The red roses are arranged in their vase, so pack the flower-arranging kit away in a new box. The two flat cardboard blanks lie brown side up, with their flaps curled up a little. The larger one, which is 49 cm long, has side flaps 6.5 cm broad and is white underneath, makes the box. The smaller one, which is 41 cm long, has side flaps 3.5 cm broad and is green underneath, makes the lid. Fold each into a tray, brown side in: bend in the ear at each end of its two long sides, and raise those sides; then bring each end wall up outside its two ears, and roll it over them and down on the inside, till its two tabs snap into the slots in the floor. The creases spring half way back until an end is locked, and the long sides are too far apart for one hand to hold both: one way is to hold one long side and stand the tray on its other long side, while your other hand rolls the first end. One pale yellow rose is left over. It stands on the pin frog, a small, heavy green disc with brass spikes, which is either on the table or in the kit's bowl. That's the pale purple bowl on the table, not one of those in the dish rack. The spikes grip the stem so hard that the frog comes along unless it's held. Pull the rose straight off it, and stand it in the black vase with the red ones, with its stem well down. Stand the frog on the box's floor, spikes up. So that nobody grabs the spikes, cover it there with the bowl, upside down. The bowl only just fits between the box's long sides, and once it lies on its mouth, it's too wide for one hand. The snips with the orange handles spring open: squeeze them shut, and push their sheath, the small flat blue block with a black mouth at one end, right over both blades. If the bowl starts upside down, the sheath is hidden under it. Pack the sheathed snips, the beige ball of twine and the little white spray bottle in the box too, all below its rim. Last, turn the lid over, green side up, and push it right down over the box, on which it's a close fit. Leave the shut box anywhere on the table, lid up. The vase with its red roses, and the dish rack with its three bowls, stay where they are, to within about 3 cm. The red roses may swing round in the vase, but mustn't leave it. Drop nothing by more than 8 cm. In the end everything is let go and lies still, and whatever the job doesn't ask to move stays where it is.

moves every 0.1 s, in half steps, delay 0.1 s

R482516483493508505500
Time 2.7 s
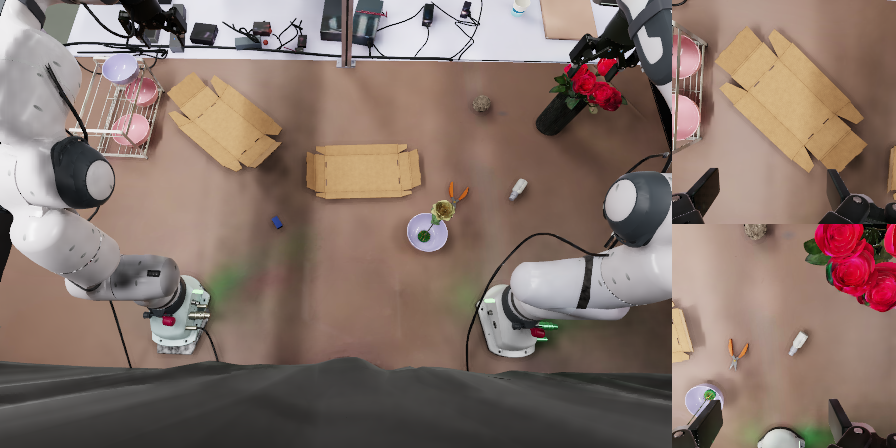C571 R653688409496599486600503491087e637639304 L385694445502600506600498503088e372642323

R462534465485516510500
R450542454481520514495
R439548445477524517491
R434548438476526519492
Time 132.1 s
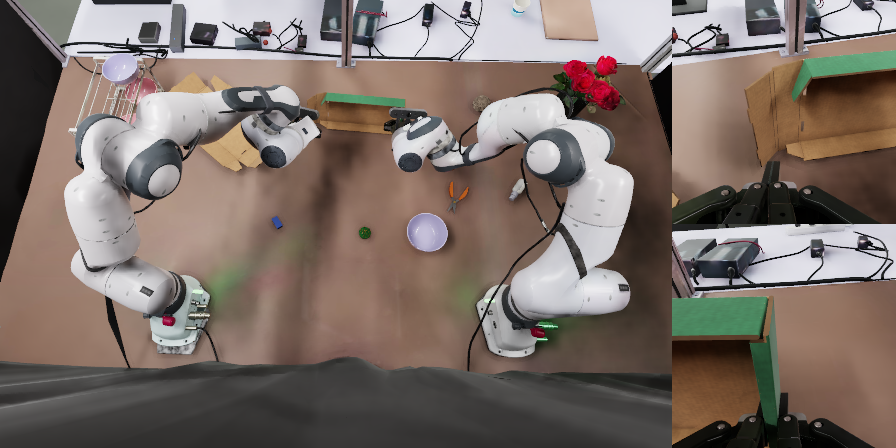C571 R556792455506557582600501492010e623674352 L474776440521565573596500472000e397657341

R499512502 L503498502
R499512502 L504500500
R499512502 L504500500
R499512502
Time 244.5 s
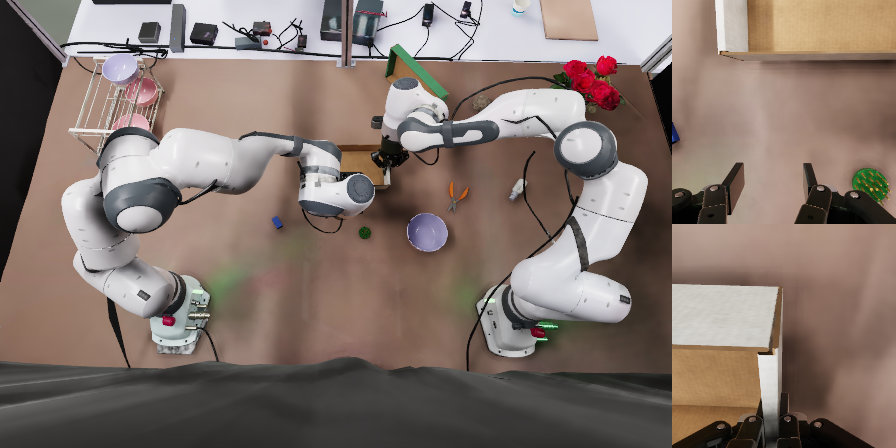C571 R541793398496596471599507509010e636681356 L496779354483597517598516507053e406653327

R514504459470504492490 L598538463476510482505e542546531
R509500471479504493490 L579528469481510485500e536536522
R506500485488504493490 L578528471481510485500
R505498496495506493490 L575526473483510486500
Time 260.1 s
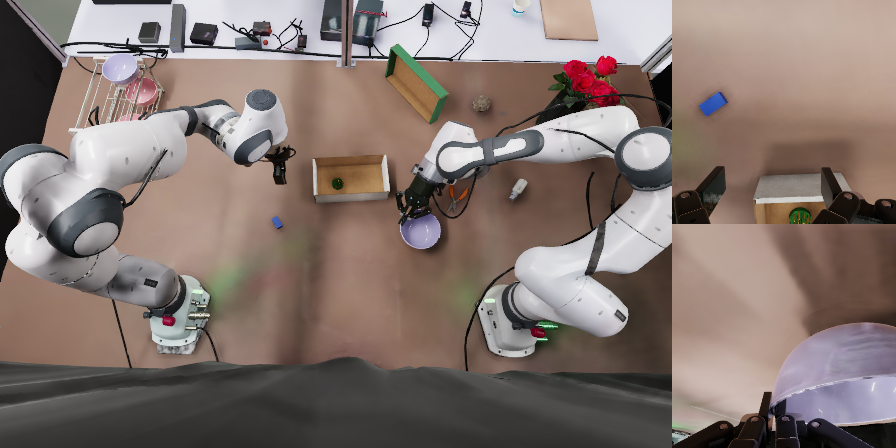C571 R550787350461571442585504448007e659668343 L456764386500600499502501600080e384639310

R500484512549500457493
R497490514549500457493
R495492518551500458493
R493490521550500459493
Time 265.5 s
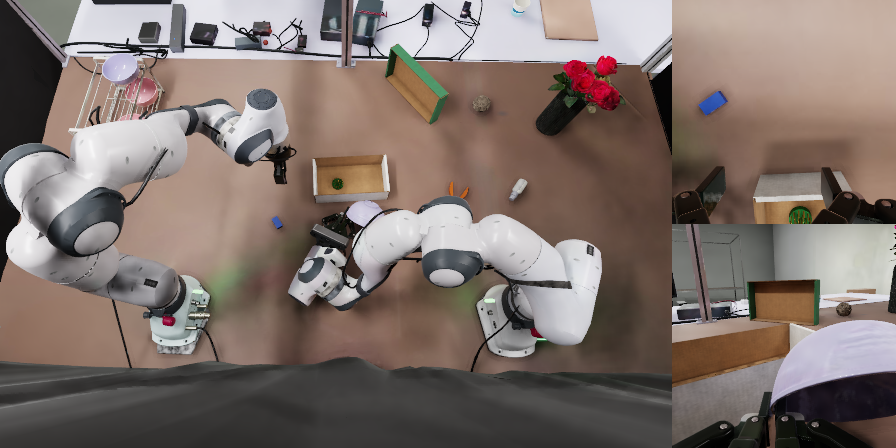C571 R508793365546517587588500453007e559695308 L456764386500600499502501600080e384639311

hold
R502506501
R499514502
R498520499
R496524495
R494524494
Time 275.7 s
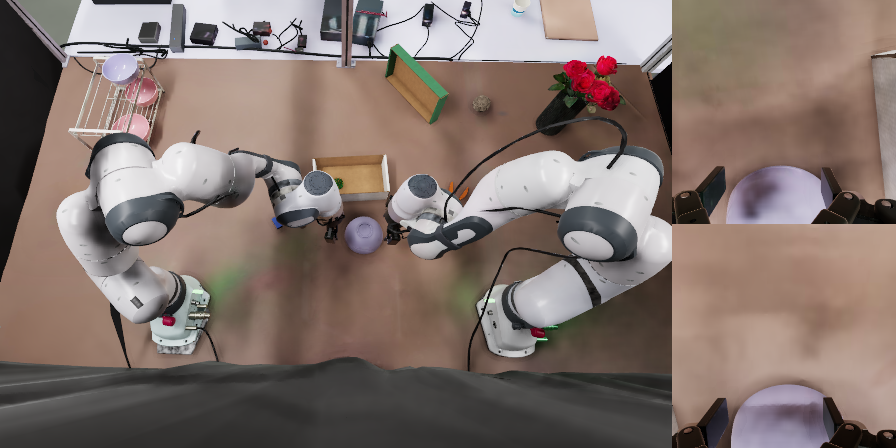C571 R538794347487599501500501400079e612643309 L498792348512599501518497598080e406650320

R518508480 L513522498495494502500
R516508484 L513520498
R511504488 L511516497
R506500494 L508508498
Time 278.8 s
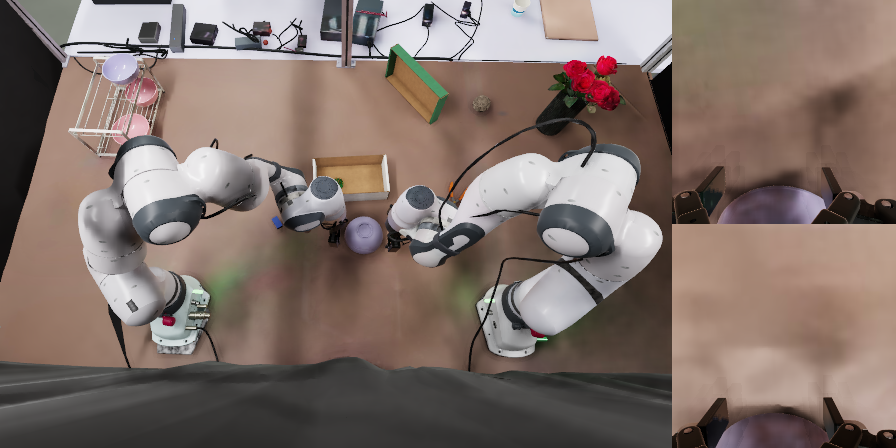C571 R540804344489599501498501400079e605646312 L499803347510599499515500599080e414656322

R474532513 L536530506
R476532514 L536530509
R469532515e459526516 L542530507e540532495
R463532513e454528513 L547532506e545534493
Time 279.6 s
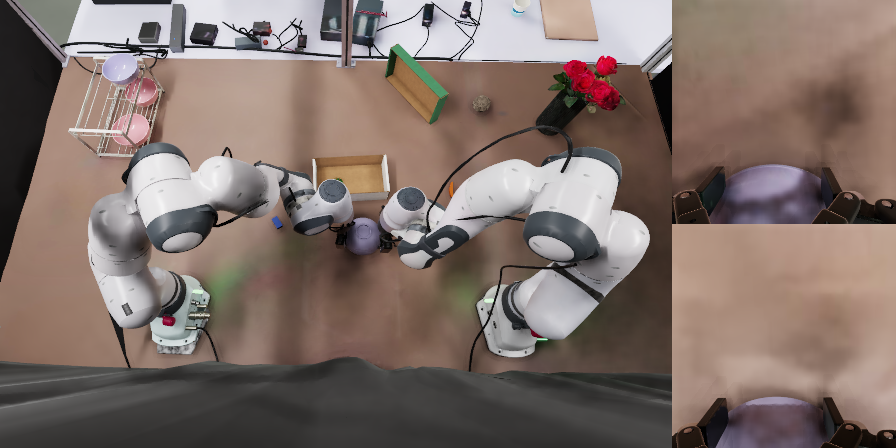C571 R534805344488599501498501400080e600648311 L505805346511599499516499599080e419658320

R469518515 L542514507
R463506516 L548502509
R457482515 L555478508
R450458516 L562454507e513500477
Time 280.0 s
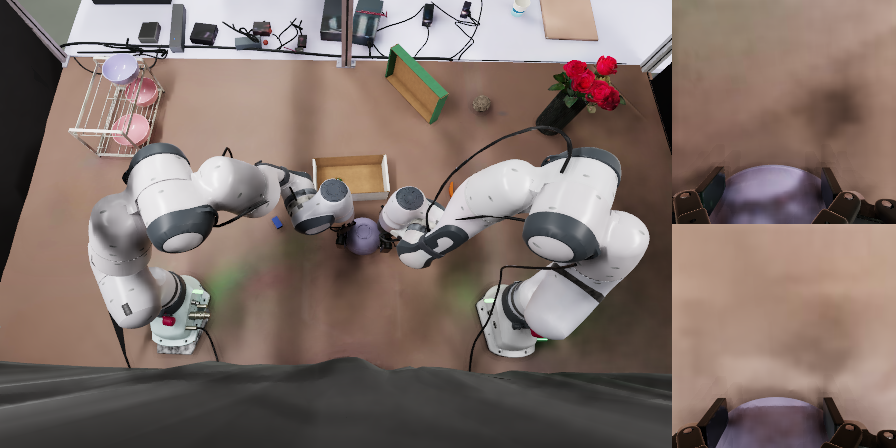C571 R534805344490599501498500400080e600648310 L505805346509600499516500599080e419658319

R446430523502494505500e518480469 L559428513501500494500e498486471
R442406530503494506500e532472459 L555406520503500490500
R437392538504492509500 L552392527504498489500
R433390545506492510500 L548390534504498489500
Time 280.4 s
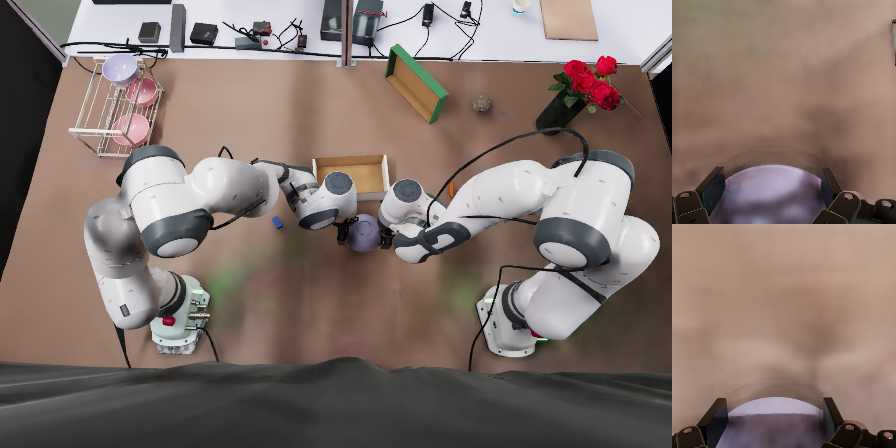C571 R534798345492600499497499400080e603645307 L505797347507600497516502599080e417656316

R424408565506490510500 L540408555504496489500
R419428583504490509500 L533428571502494488500
R417450591503488511500 L531450579502494488500
R414472601503488511500 L528472589502494488500
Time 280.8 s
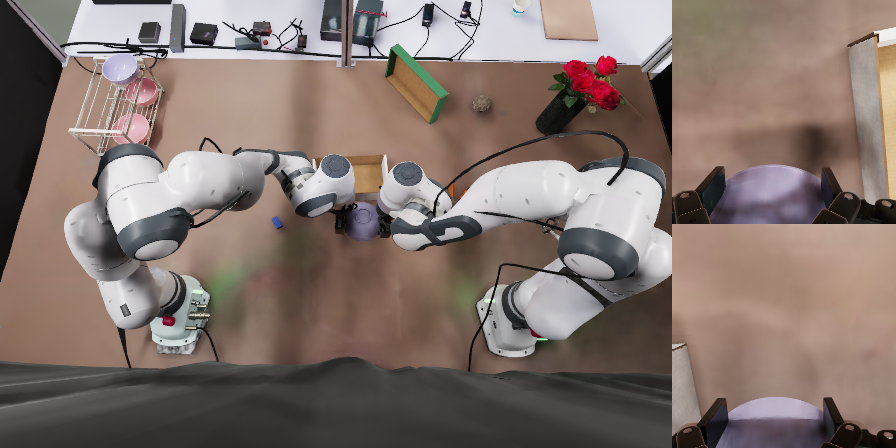C571 R532785352492600500499500400080e610642302 L503785354507600498514501599080e411651314

R413490602501488510500 L529486592504494489500
R412506604502488508500 L528494594506494490500
R414516605502488505500 L527496595505492491500
R414524608504488505500 L528498598508492491500
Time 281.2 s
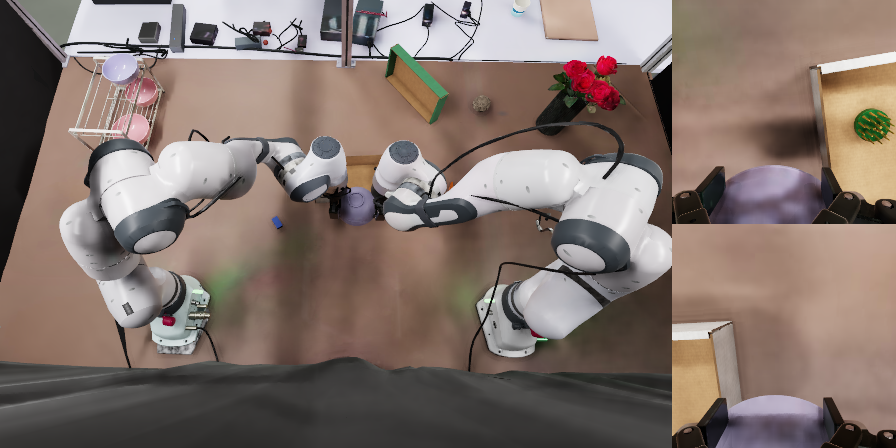C571 R527780364490599501502502400080e609643306 L498782365508600499512500599080e408650317

R418526610504488505500 L530500602508492491500
R420526611507488504500 L534500604510494490500
R423526613510488503500 L535502605512494491500
R425526614515488502500 L536504607517494491500
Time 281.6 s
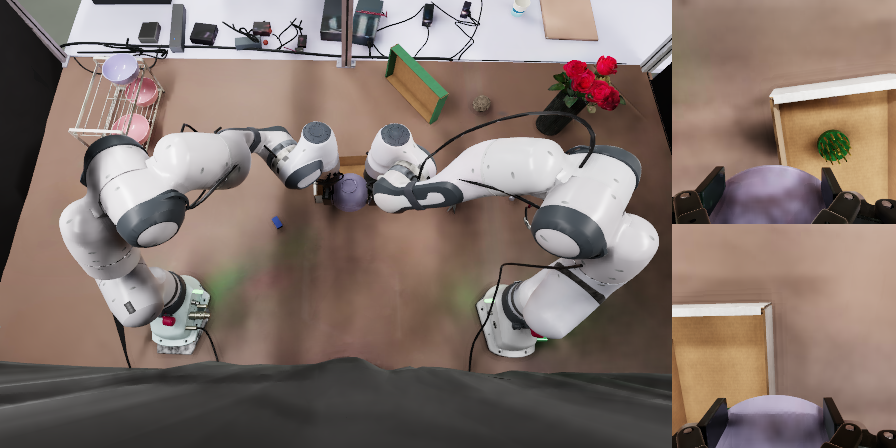C571 R522779377489599503505503400080e604647312 L493781377508600501508499600080e407650319

R425528614518488501500 L538504608521494491500
R425534614524488502500 L537510610530494492500
R424538616530488503500 L536518612536496493500
R431556587525490505500 L543534586531498494500
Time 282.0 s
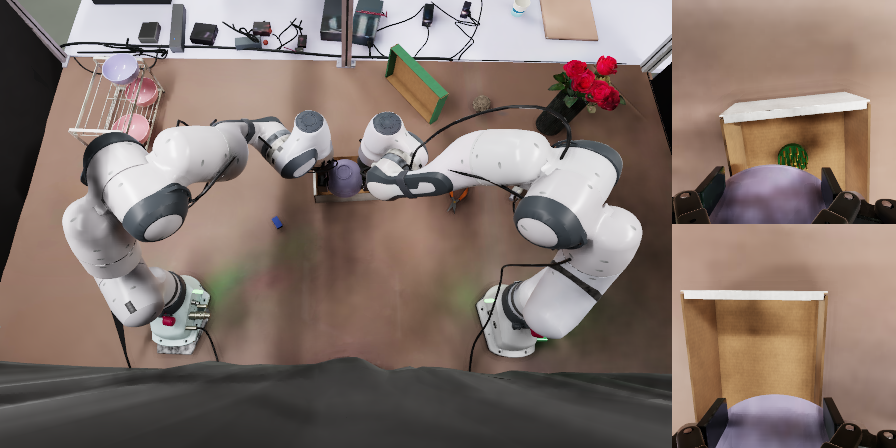C571 R518779391489599510509511401080e600651317 L489781390509599508505492600080e407651322

R439570555517492503500 L549548555522498494500
R446570523510494503500 L558546523516500493500
R450560507508494502500 L561538509514500492500
R452546500507494504500 L564524501514502492500
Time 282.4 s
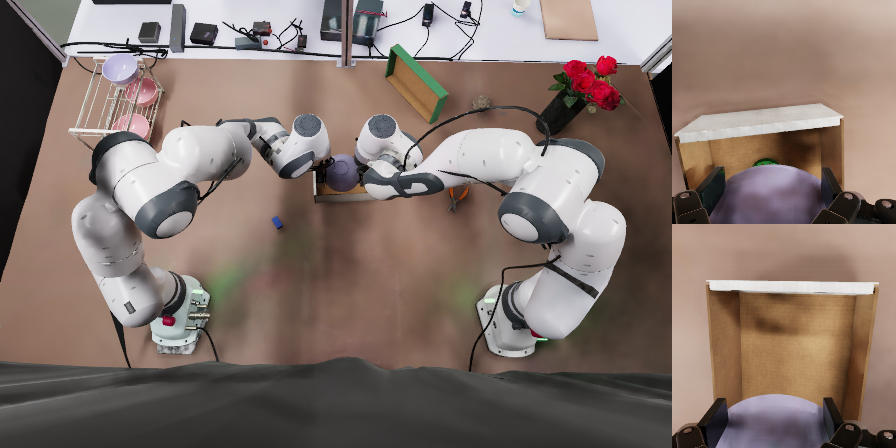C571 R516785396489598515510516402079e596655320 L487787395508599513504486599080e410653323

R453536494509494505500 L562514496514502492500
R453540499499494506500 L564516501505502491500
R453548501490494506500 L564524504494502490500
R456558510478494506500 L563536510484502488500
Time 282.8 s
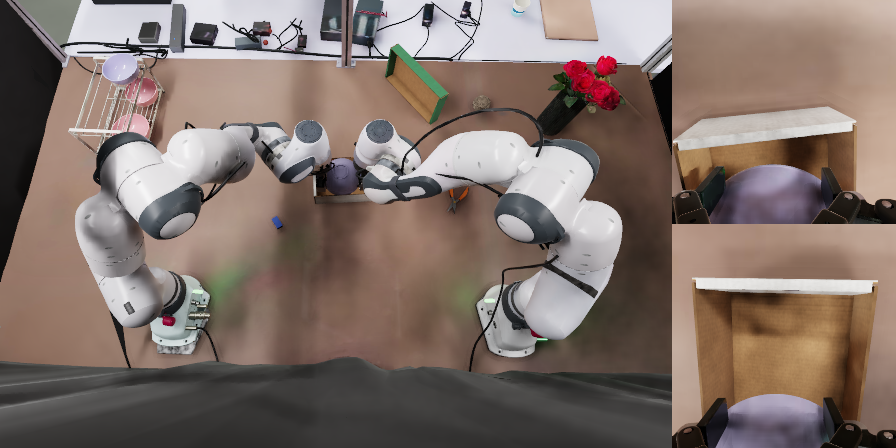C571 R516787394490599514510515402080e595656321 L487790393507599513503487599080e411654324

R457568515471496507500 L560544515476502489500
R465570526475496507486 L549546527481500489486
R475570532483496506486 L537546532487500490486
R484572528490496506483 L529550530495500493482
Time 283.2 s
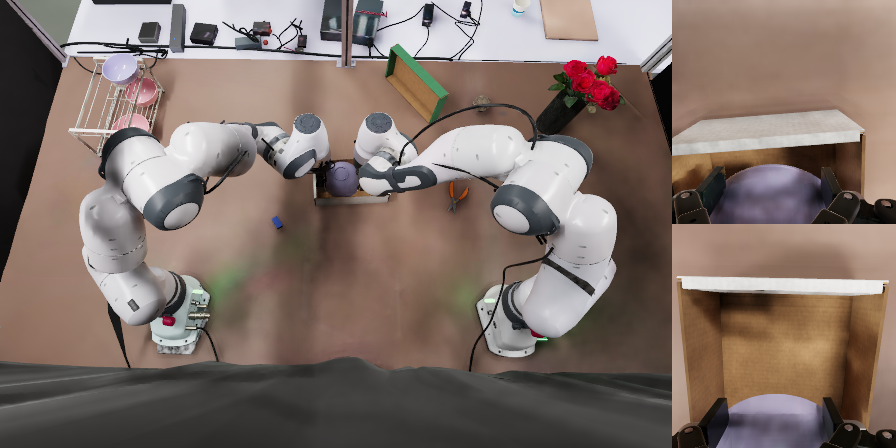C571 R516792394491599503510504401072e595659325 L487794393509600502503498600073e411657329

R492572523493494505500 L521550523498500495500
R502564522495496504500 L513550518
R500500500500500500500 L500500500500500500500
R500500500 L500500500
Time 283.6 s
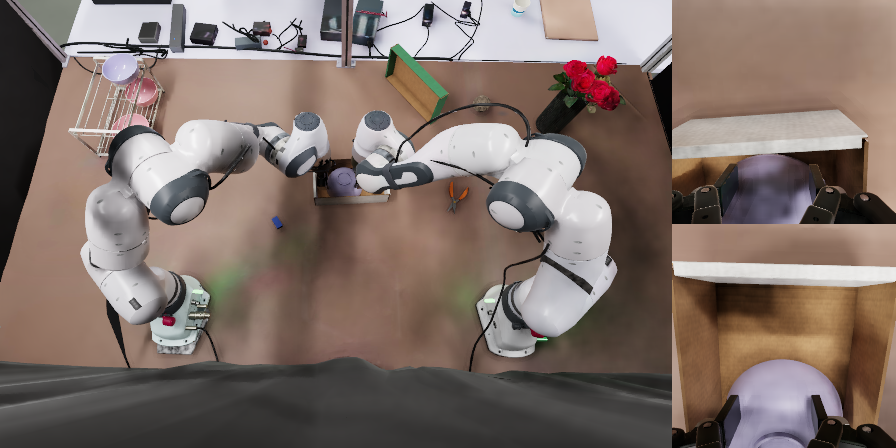C571 R514794394489599501510502401062e594661327 L488797394510599500503500600062e412659332

R499496502
R503502502
R511514504 L497506498
R515520506 L497508498
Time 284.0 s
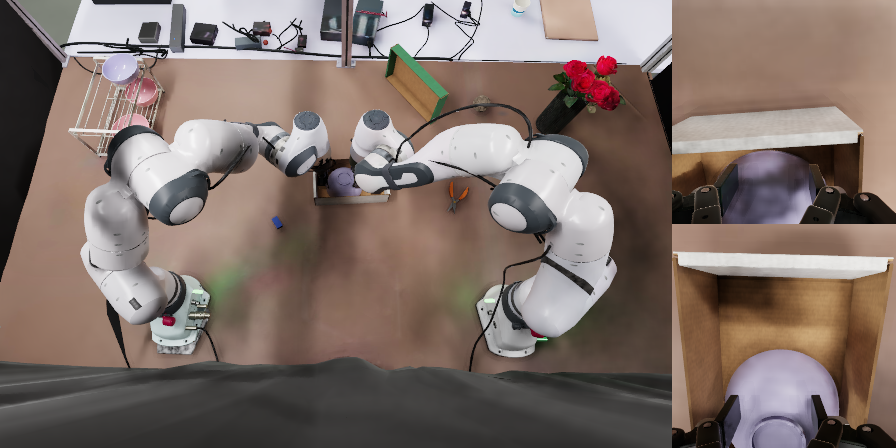C571 R512791393488599502511503401062e594660326 L488796394511599500503499600062e411659331

R521548516497500498500 L501522503
R521566523 L505532507
R519576527497496501500 L509538512499500497500
R511574529498494503500 L512544516
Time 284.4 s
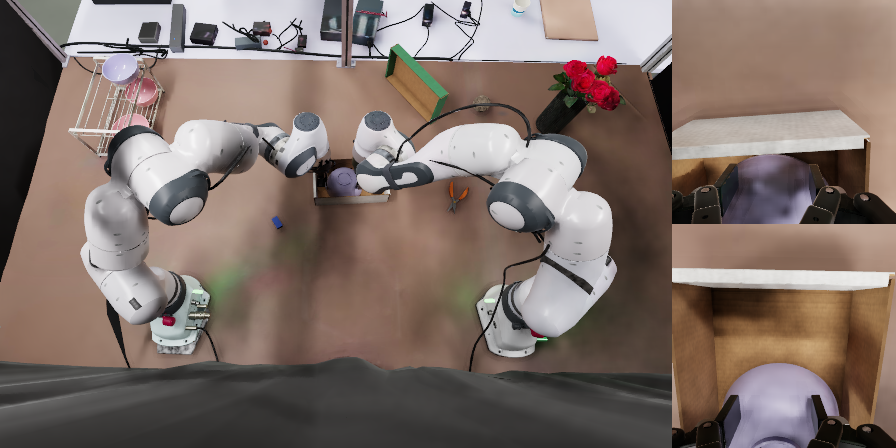C571 R516795394490600500510501400062e594662327 L488797393510599500503500600062e412659332

R501560531500494504500 L515542518
R499550527499496506500 L512540520
R496540523499496506500 L507538520
R495530520501496507500 L507534520
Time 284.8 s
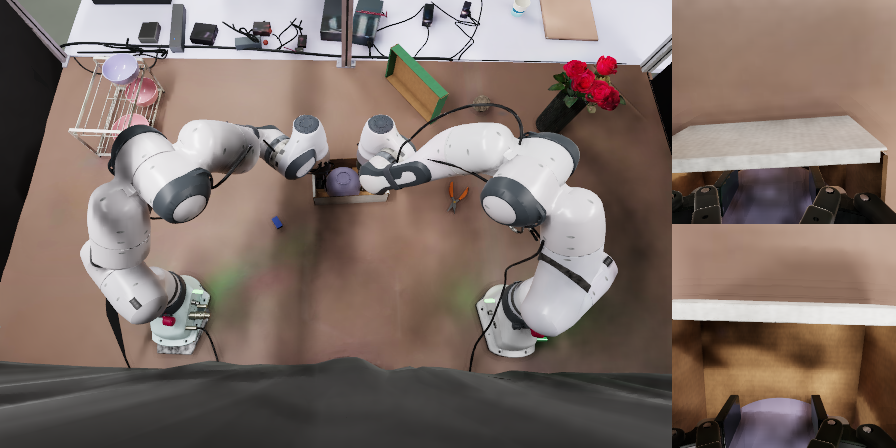C571 R520803395491600499510500401062e593665331 L486801393510600499503501600062e412661333

R496520519501496507500 L502530517
R497516517502496505500 L498524515
R503512515502496505500 L495522513
R507512513502496505500 L493520512
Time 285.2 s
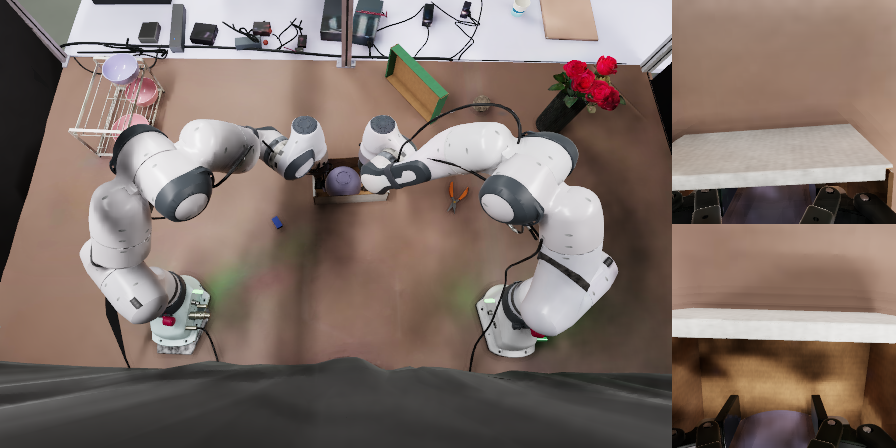C571 R521804396491600499510500401062e593666332 L485802394510600499503501600062e412662334

R508512511502496505500 L494516510
R504512509502496505500 L499514511
R500510509502496505500 L502514508
R498508508502496505500 L502512508
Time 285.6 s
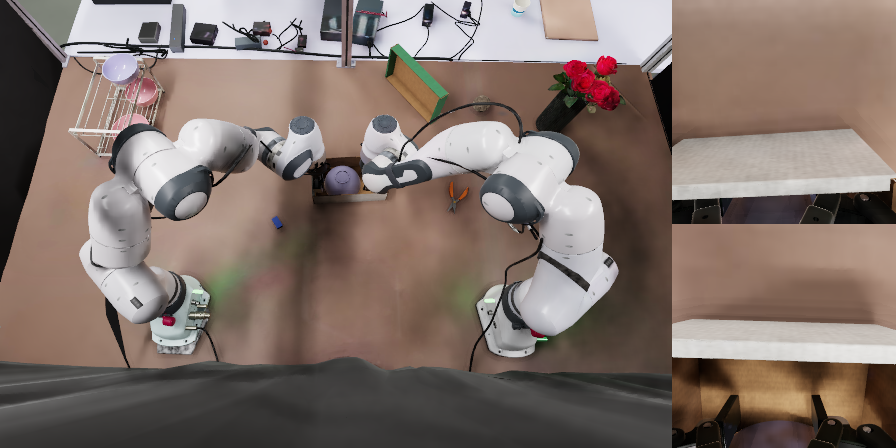C571 R522805397491600499510500401062e594666332 L484803394510599499503501600062e412662334

R496508507502496505500 L503512506
R497508505500498504500 L503512506
R497508505 L503512506
R496506503 L503510506
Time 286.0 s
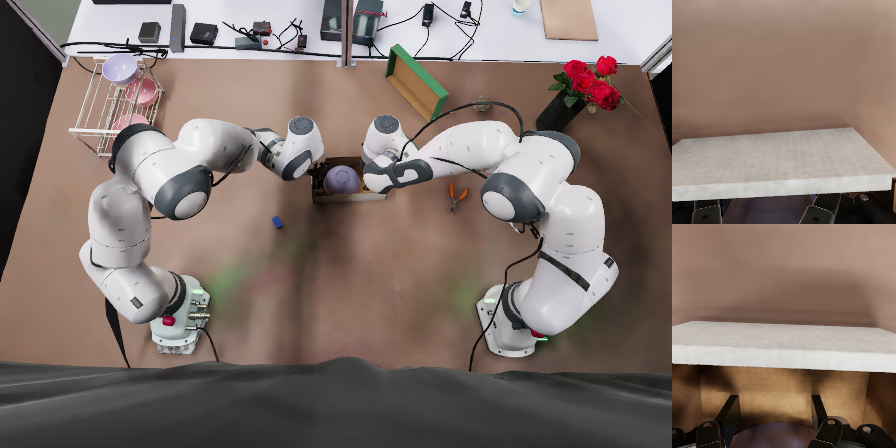C571 R522805397490599499512500401062e594666333 L484803395511599499503500600062e412662335

R496504503 L504510505
R495502502 L503508504
R496502500 L503504504
R496502500 L503502504
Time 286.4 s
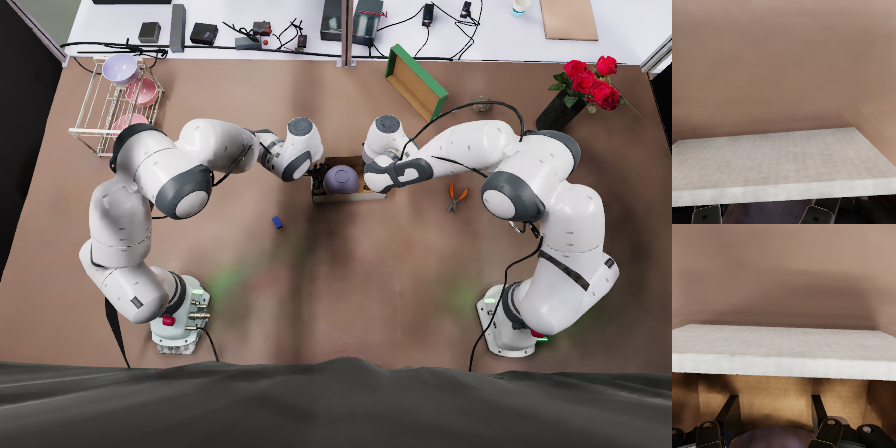C571 R522806398489599499512500401062e594666333 L484805395512599500503500600062e412662335

R496502500 L503500504
R497502501 L503500504
R497502501 L503500504
R497502501 L503500504
R497502501 L503500504
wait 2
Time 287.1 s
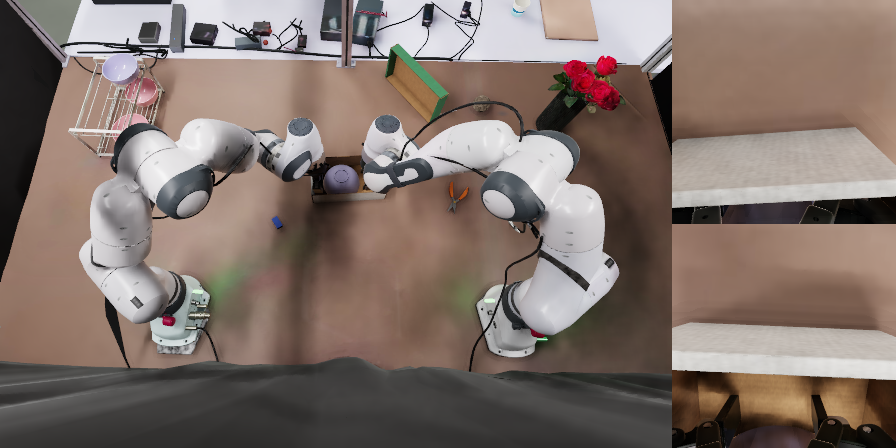C571 R522806398489599499512500401062e594666333 L484805395512599500503500600062e412662335

hold
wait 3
R498500499 L497468496
R498496499 L497438498
R498496499 L495436497
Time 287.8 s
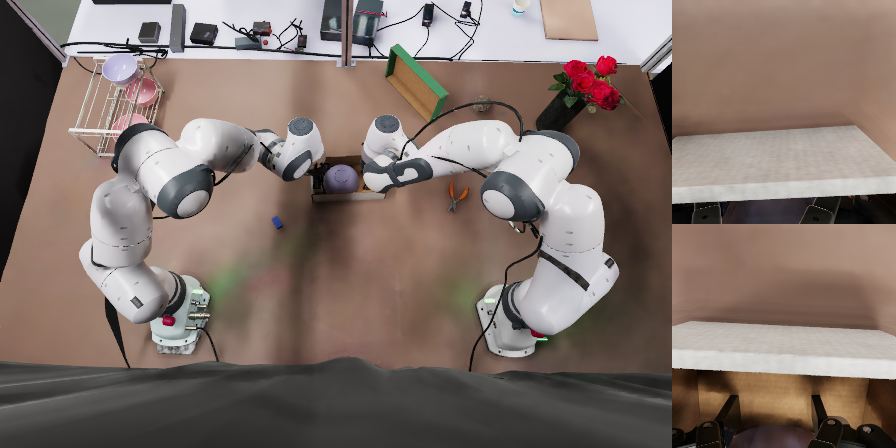C571 R522806398489599499512500401062e594666333 L484804396512599500503500600062e412662335

R494496499 L490420494
R489496499 L480412491
R480496498 L475406488
R472496496 L471404486
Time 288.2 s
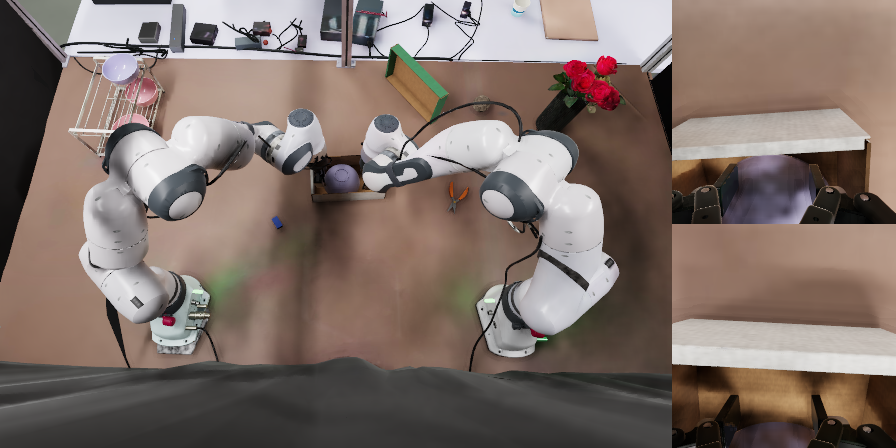C571 R521806398489599499512500401062e594667334 L486796397513599500504500600062e409659333

R468496496 L461418480502516505500
R465496497 L452434475503532506500
R465498497 L444450473504544509500
R465498497 L439458473503550511500
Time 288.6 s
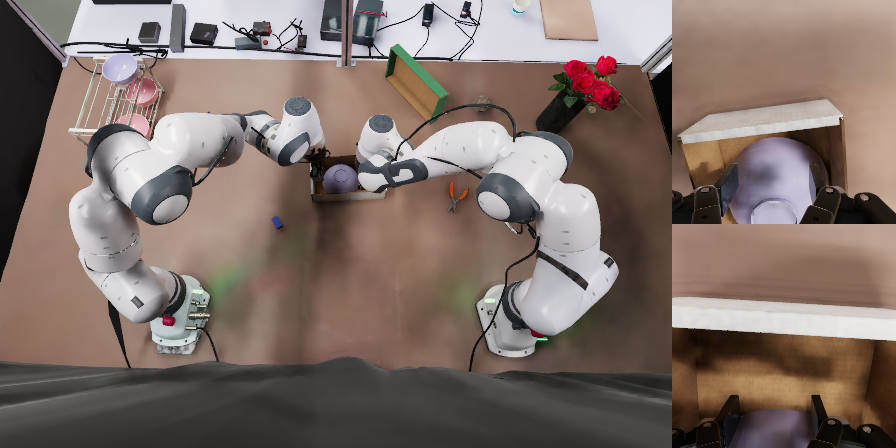C571 R517806398488599498513500401062e592668334 L484785397512599499513500599062e405654329

R473496499 L439460475505554512500
R480496498 L440458476507556513500
R504470500 L442458477508554511495
R522444501 L443460475508550511495
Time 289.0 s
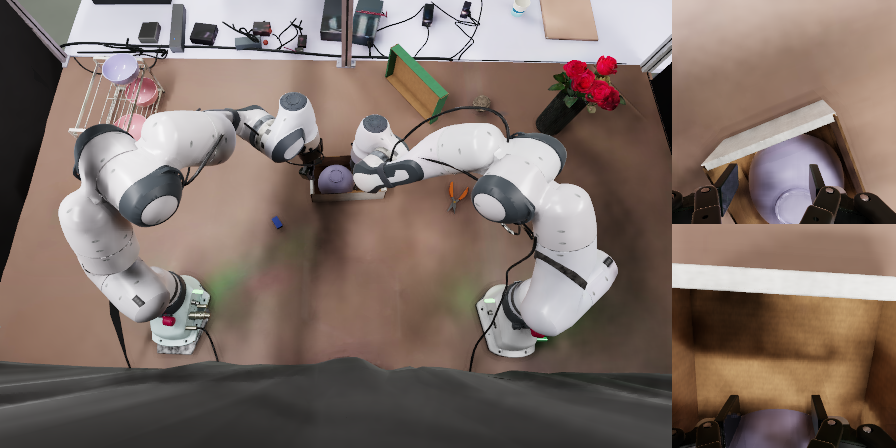C571 R513806397488599498513500401062e591670334 L479781395509600497539500592062e402651327

R530436500 L449466476506540510500
R537408500 L453470478507536508500
R542390498 L454474479507534508500
R547376494 L454476479507536508500
